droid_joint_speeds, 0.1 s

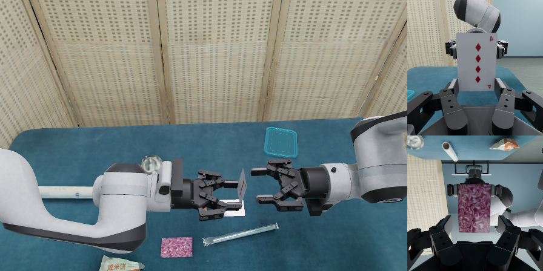R joints -40 26 26 -130 67 90 -16, 458 -110 224, -7 100 0, -100 -7 0, 68. L joints 62 63 -73 -139 -62 151 105, 456 -56 182, 7 -99 -10, -100 -7 1, 53. Camera 17 1 835, 70 3 -71, 3 -100 -1

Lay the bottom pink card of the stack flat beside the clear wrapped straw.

[0.00, 0.00, 0.00, 0.00, 0.00, 0.00, 0.00, 0.20, 0.00, 0.16, 0.01, 0.01, -0.03, 0.01, 0.13, 0.50]
